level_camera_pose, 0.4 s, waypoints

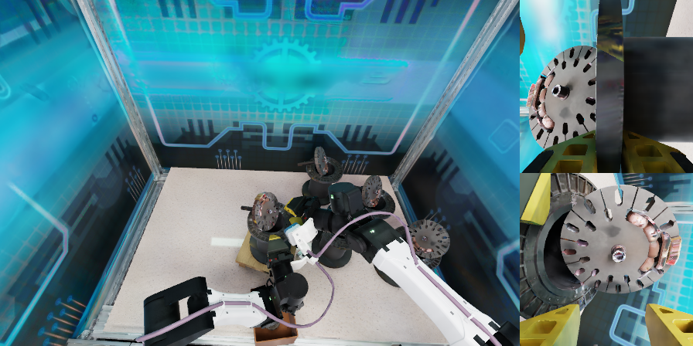R 96 591 390, -70 51 50, -39 -86 33, 41. L 46 669 349, -23 0 97, 0 100 0, 13. Camera 895, 1 73 68, 100 -1 0
R524648347430551550461414533041 L512667337477500597500600500013

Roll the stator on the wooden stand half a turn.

R521648347426550546461413530041 L512669337479500598498600499000
